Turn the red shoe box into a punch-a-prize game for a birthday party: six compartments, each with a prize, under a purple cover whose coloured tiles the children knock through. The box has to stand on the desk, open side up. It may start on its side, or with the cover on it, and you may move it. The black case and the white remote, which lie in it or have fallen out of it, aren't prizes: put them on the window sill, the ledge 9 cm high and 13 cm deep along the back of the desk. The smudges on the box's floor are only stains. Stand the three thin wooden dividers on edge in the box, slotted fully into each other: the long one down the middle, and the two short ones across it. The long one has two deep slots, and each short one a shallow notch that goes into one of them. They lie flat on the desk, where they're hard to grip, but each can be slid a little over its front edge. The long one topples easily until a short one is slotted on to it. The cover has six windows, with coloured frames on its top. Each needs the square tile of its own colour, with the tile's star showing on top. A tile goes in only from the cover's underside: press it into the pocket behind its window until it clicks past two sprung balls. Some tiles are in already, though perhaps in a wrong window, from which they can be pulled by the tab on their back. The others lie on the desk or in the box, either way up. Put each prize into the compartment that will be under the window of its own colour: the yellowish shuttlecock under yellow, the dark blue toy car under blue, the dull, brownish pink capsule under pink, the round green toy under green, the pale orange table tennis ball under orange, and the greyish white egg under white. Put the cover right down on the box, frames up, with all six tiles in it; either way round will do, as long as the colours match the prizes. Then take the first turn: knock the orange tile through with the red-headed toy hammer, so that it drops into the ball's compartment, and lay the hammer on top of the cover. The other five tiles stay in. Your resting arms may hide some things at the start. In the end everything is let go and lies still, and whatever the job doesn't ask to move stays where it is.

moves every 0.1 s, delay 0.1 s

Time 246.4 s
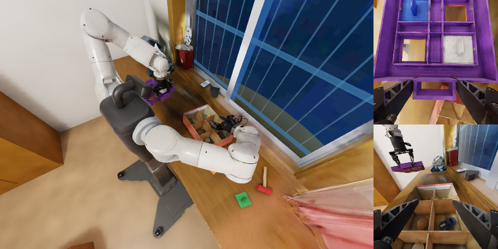C556 R552689387447538576585519550082e547619288 L459677431500600500570500571076e403561415

R591503453475527495500e495473491
R584495448479526496500e494476490
R571490449483524497500e494480490
R553490457487519497500e494485492
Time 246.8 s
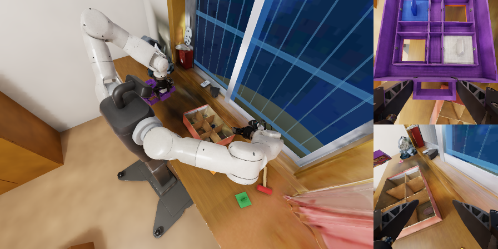C556 R586691368477566572596525508082e545609285 L459677431500600500570500571076e403561415

R532492473493511498500e496491495
R514495489498505499500e499497498
R504498498
hold
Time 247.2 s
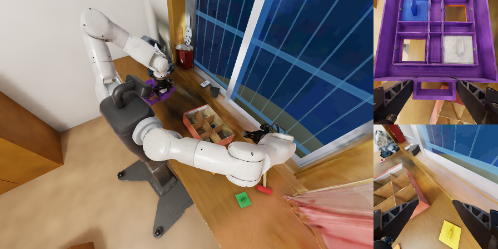C556 R598689359488573568597523492082e544606283 L459677431500600500570500571076e403561415

hold
hold
R500507498496502502500e502497507
R502528491484508504500e505491523
R506549477469513504500e508486542
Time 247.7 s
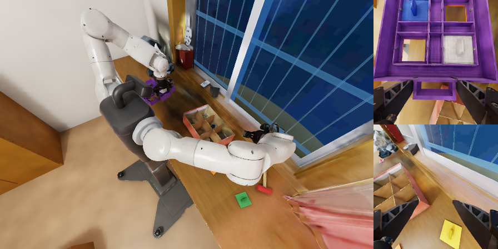C556 R598693358490578562596524484082e544604289 L459677431500600500570500571076e403561415

R506555459459515502500e507485556
R507546446456515499500e503487560
R507528445460512497500e499492553
R506512461473507496500e498497536
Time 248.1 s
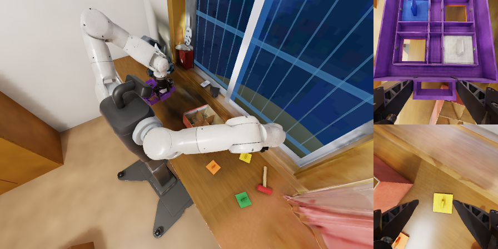C556 R600710342497599516590510457082e546599305 L459677431500600500570500571076e403561415

R504504483489502498500e499499515
R500501496
R500501499
hold
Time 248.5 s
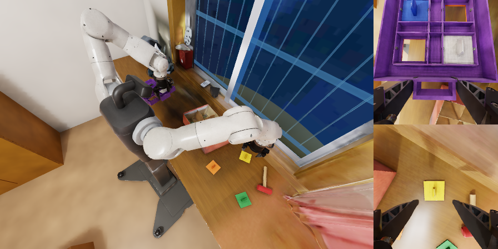C556 R601712335499600500588501452082e545599313 L459677431500600500570500571076e403561415

hold
R501505502500500500460
R500511503500500500460
R499515505500500500462
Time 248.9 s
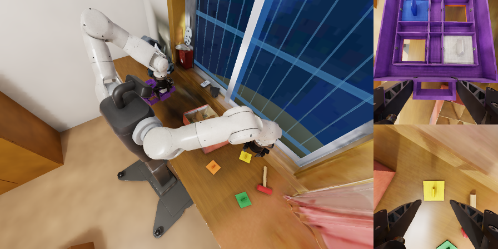C556 R601714335499600500588500452050e546600314 L459677431500600500570500571076e403561415

R499515505500499499481
R500514505500499499493
R499509503
R500509502
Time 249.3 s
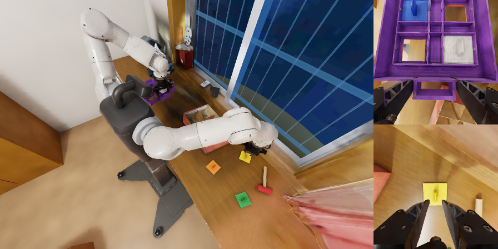C556 R601719336500600499588500453031e547603315 L459677431500600500570500571076e403561415

R501512502
R500515502
R500515502
R501515502
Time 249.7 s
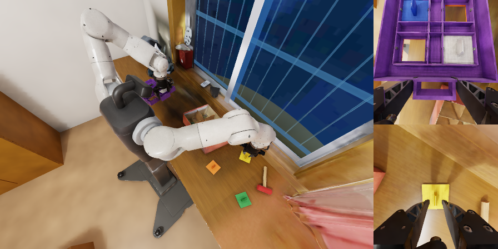C556 R601724337500600499588500453031e547607316 L459677431500600500570500571076e403561415

R501511501
R500505501501500500468
R501500502501500500468
R501499501500500500482
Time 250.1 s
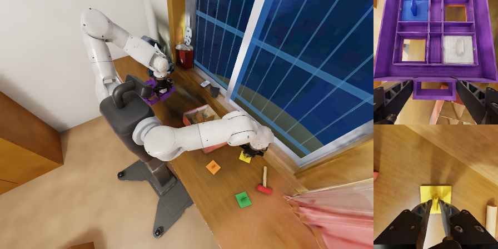C556 R601727337500600500588500453013e548610317 L459677431500600500570500571076e403561415

R501500501500500500493
R500500501500500500493
R500500501500500500493
R500497501
R500494501
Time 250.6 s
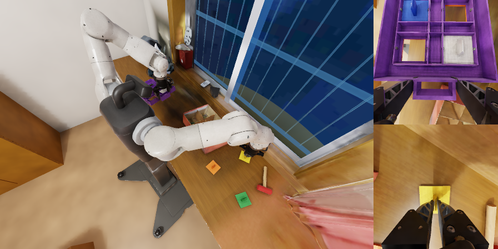C556 R601727337500600500588500453007e548609317 L459677431500600500570500571076e403561415

R500489501
R500486500
R500487501
R500487500
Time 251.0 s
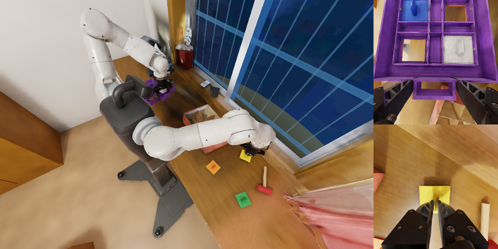C556 R601723337500600500588500453007e547606317 L459677431500600500570500571076e403561415

R499486500
R500484500
R500484501
R500484500
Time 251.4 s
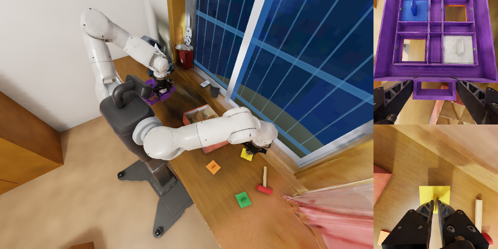C556 R601717337500600500588500453007e546602315 L459677431500600500570500571076e403561415

R500485500
R500485500
R499485500
R499490501
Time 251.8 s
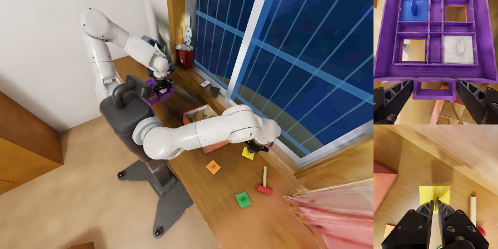C556 R601712337500600500588500453007e545598314 L459677431500600500570500571076e403561415

R500496501
hold
hold
hold
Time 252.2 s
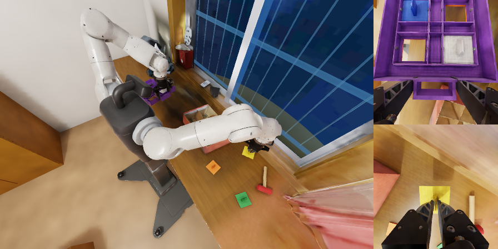C556 R601710337500600500588500453007e545597314 L459677431500600500570500571076e403561415

L502500500500499499490e499500501
L506499501500496497490e499500500
L511497502499492495490e497500500
L515495504500488493490e496500500
L519493508501484491490e494500499
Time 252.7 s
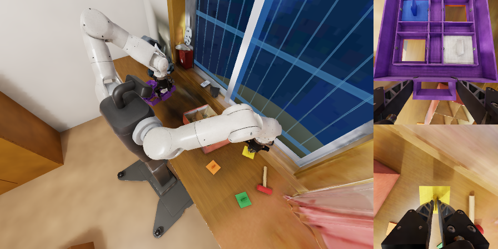C556 R601710337500600500588500453008e545597314 L463676431506600501562496578076e402561415

L519492511501481490490e494499498
L518490514501479490490e493499498
L516488517501477491490e492500498
L513488519501475492490e492500499
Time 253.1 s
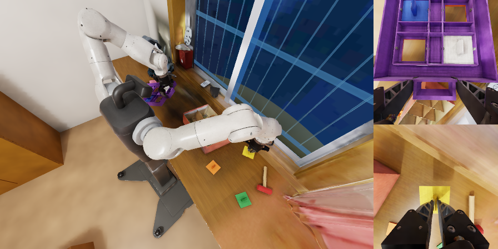C556 R601710337500600500588500453008e545597314 L470673436517598505538489592076e400560414

L508488521502474493490e492500498
L502489520501474495490e491500498
L496490518500475496490e491500498
L492491517499476498490e491500498
